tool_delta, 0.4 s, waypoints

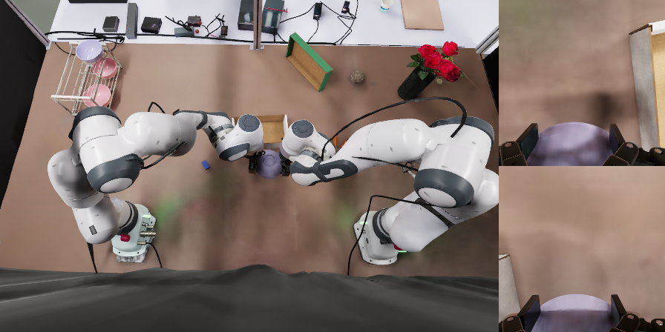R 135 1129 397, -8 100 0, -1 0 -100, 80. L 13 1128 406, 7 100 -2, 14 1 99, 80. Camera 1219, -1 95 32, 100 1 0

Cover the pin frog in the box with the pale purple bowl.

R446424490501496498501 L504569485498494501499
